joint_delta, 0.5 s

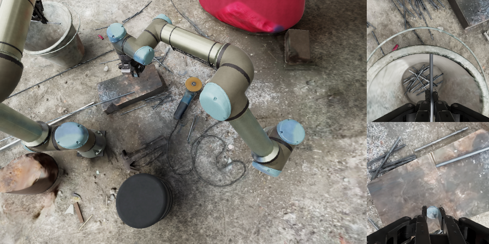R joints 144 -43 57 -102 -89 54, 355 238 100, -3 -1 -100, 0 100 -1, 23. L joints 92 -84 87 -93 -90 -78, 528 630 298, -1 0 -100, -99 14 1, 6. Camera -207 -18 1082, 28 0 -96, -1 -100 -1

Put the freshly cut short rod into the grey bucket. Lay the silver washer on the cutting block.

R503517505478500503488 L558601553341498552494
